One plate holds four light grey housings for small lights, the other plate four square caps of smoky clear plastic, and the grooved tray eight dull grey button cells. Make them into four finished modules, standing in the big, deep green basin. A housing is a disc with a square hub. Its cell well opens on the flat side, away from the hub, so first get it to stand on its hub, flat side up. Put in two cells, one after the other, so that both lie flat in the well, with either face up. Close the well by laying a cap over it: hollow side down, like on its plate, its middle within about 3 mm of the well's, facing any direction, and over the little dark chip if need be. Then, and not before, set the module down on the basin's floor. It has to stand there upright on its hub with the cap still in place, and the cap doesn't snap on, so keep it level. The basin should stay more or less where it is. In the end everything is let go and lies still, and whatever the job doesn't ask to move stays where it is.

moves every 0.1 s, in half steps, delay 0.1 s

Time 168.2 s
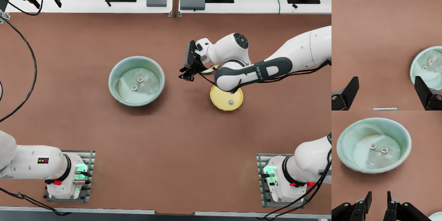C571 R519724377443582509515500599034e641614320 L379658417505600503600495500089e378597295

R666508446498466518500
R684510452498464520500
R685512454496464524500
R676512451495464526500
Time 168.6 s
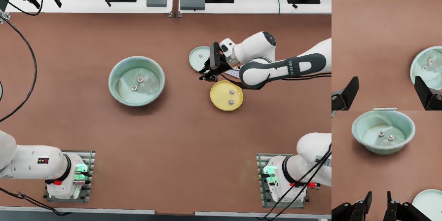C571 R546726376439580501501499600034e667618317 L379658417505600503600495500089e378597295

R662520446495464528500
R652528445495464526500
R632548445496466524500
R616564449496466522500
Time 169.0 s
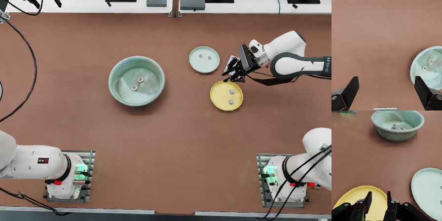C571 R576731374433573489484500599034e696632308 L379658417505600503600495500089e378597295

R579580457496470518500
R548590464494472516500
R513578469495474514500
R493566473495476510500
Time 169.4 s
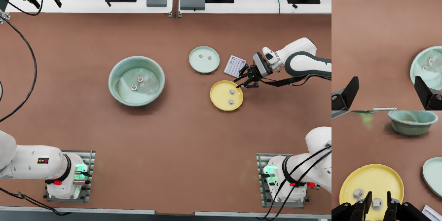C571 R592743371429567479471500596034e707646302 L379658417505600503600495500089e378597295

R482540478497482506500
R480520480498488502500
R484506478498492498500
R490500475500494496500
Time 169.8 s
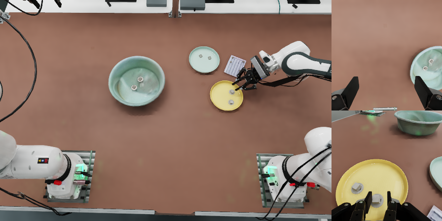C571 R592749371427563473465499594034e708654305 L379658417505600503600495500089e378597295

R493500473500494496500
R493500471500494496500
R493500471500494496500
R493500471500494496500
R491508471500492496500
R491518469500490496500
R489524473498490496500
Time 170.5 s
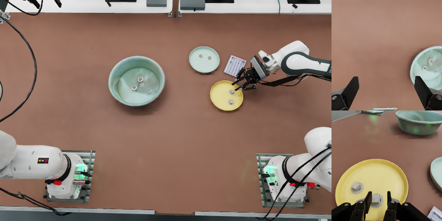C571 R592750371428563472464499593034e707654306 L379658417505600503600495500089e378597295

R490530475498492498500
R492528481
R491522485
R491514487
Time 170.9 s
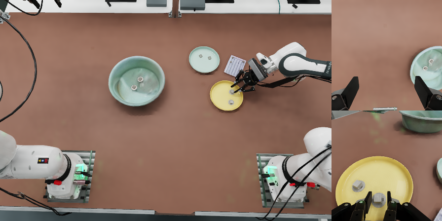C571 R591753369429564470461500592034e707655308 L379658417505600503600495500089e378597295

R491510487
R491506487
R491504487
R491504487
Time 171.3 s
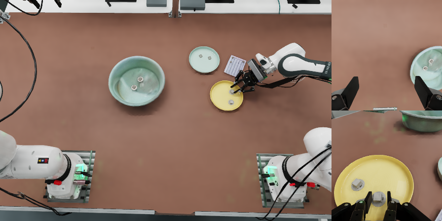C571 R591754369429563470461500592034e706656308 L379658417505600503600495500089e378597295

R491504485
R493502487
R495502487
R497500490
R497500490
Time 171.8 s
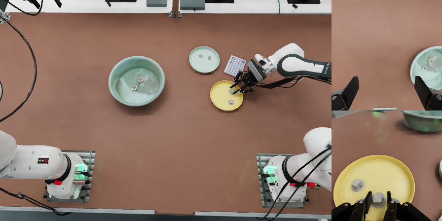C571 R591755369429564469460500592034e706656309 L379658417505600503600495500089e378597295

R497500490
R497500490
R497500490
R497498490
R497498492
R499498492
R499498492
R499498494
R499498494
R499498494
R499498492
R499498494
R499498494
R499498494
R499498494
R501498494
R500498496
R500498496500502498471
R500498496500502498471
R500498496500502500471
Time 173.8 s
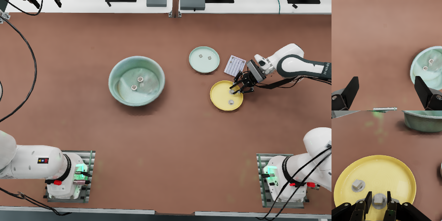C571 R590755368429564469459500591026e706656309 L379658417505600503600495500089e378597295

R500498496500502500487
R500498496500502500490
R500498496500502500490
R500498496500502500490
R500498496
hold
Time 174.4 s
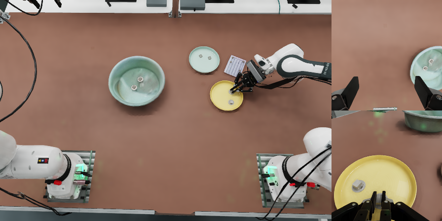C571 R590755368430564469459500591015e706656308 L379658417505600503600495500089e378597295

hold
hold
R502490500
R502484500
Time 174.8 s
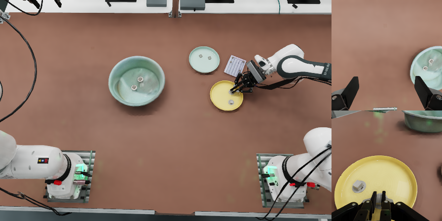C571 R590755367429563469460500592015e707656308 L379658417505600503600495500089e378597295

R500472502503502488490
R500460502508502477490
R508448503514502463490
R518444502517500449490
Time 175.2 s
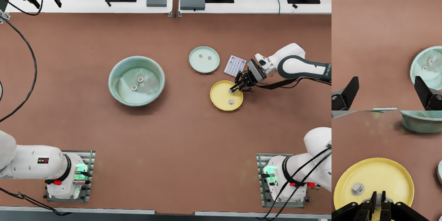C571 R589752368430565472462499592015e706654307 L379658417505600503600495500089e378597295

R544444506522500438490
R563448514525500428490
R584462526528502422490
R599474538528502416490
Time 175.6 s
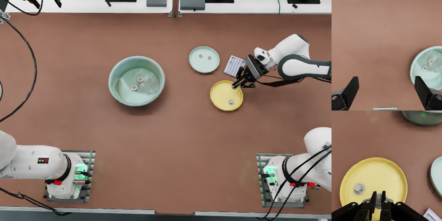C571 R591743370446582480463499593015e700637306 L379658417505600503600495500089e378597295

R604488544531502415490
R603494552531504413490
R593496555533504413490
R587496559533504411490
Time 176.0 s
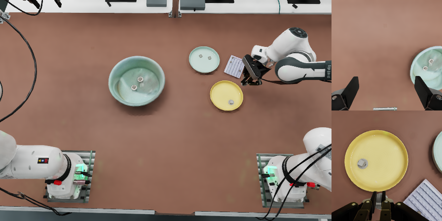C571 R604742374479597491465501594015e684616303 L379658417505600503600495500089e378597295

R579496560533502413490
R570492561532502415490
R558488562532504419490
R546488561532504425490
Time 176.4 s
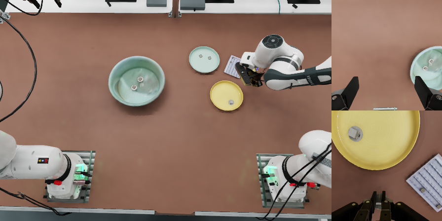C571 R615747377519598504467503594015e662606306 L379658417505600503600495500089e378597295

R529490555529504432490
R519494550526504440490
R506498545521504450490
R496502540518504456490
